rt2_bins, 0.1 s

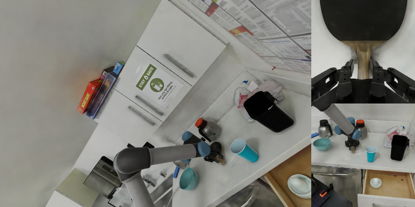R 573 61 24, 0 0 -100, 64 -77 0, 35. Camera 24 -656 687, 66 75 -8, 39 -43 -82

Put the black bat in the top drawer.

0 128 128 129 128 128 128 254
